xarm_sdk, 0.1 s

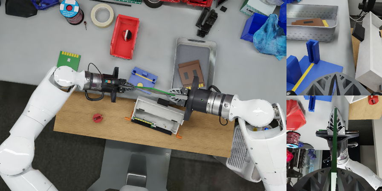R 481 -57 258, 9 87 -49, -99 10 0, 4. L 498 75 75, 7 -89 -45, -100 -9 2, 0. Camera 419 25 1004, 6 1 -100, 15 -99 0
right.set_servo_cartesian([480.5, -57.3, 258.2, -179.4, 60.5, -95.5])
right.set_gripper_position(49)
left.set_servo_cartesian([498.0, 74.5, 74.7, 177.5, -63.3, -82.8])
left.set_gripper_position(0)

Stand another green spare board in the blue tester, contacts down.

right.set_servo_cartesian([519.7, -11.1, 240.7, -178.7, 42.7, -100.4])
right.set_gripper_position(0)
left.set_servo_cartesian([517.2, 64.1, 51.7, 179.7, -55.4, -84.7])
